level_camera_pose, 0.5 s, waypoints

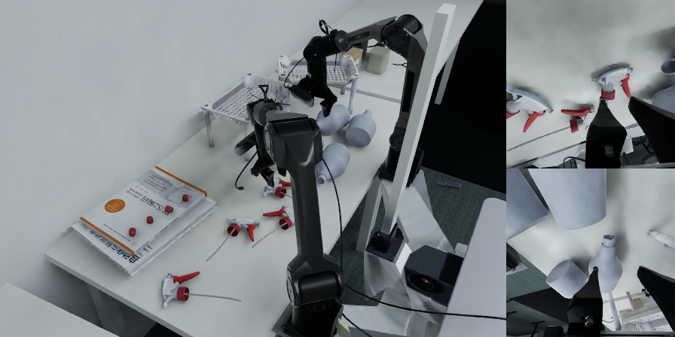R 209 722 1236, 15 97 19, -62 -6 78, 65. L 62 765 937, 16 99 4, 70 -15 70, 40. Camera 834, 0 62 79, 100 0 0
R552680559515597519438494578065 L516691484516599504570485570040

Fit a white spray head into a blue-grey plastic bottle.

R553690558518597516437499577064 L518699484516599496571492570039
